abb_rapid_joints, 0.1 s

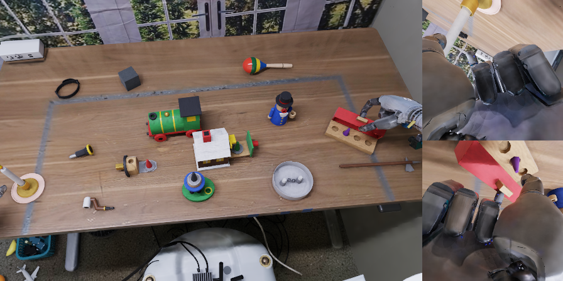R joints -82 -59 20 -88 -13 11 23, 479 -528 91, 12 32 -94, -88 47 5, 37, tips -48 -145 227, -43 -191 228, -17 -148 123, 4 -150 118, 19 -160 112. L joints 94 47 -21 -83 -12 -25 5, 454 509 105, 56 -60 -58, 68 73 -9, 37, tips -70 137 224, -70 184 225, -34 144 125, -13 145 122, 3 153 113. Camera 44 12 879, 50 -9 -86, -17 -98 0
T_ROB_R: MoveAbsJ [-81.7,-58.7,19.7,-87.6,-13.1,10.7,22.6], vmax, fine, tool0;
T_ROB_R: g_MoveTo 37.0;
T_ROB_R: Set_thumb [-47.7,-145.1,227.3];
T_ROB_R: Set_index [-43.3,-191.4,227.5];
T_ROB_R: Set_middle [-16.6,-148.4,122.8];
T_ROB_R: Set_ring [3.8,-149.8,117.7];
T_ROB_R: Set_little [19.0,-160.1,111.8];
T_ROB_L: MoveAbsJ [94.4,46.6,-21.2,-83.0,-11.9,-24.7,4.8], vmax, fine, tool0;
T_ROB_L: g_MoveTo 36.9;
T_ROB_L: Set_thumb [-70.5,136.5,224.3];
T_ROB_L: Set_index [-70.5,184.1,224.8];
T_ROB_L: Set_middle [-34.4,144.1,124.5];
T_ROB_L: Set_ring [-12.7,144.9,121.9];
T_ROB_L: Set_little [3.4,152.6,113.4];

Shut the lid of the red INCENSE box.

T_ROB_R: MoveAbsJ [-92.1,-53.0,23.8,-97.5,-21.5,7.5,12.3], vmax, fine, tool0;
T_ROB_R: g_MoveTo 39.5;
T_ROB_R: Set_thumb [-47.3,-146.0,227.1];
T_ROB_R: Set_index [-43.2,-191.2,227.5];
T_ROB_L: g_MoveTo 38.0;
T_ROB_L: Set_thumb [-70.5,136.9,224.3];
T_ROB_L: Set_index [-70.4,183.9,224.8];
T_ROB_L: Set_little [3.4,152.7,113.3];
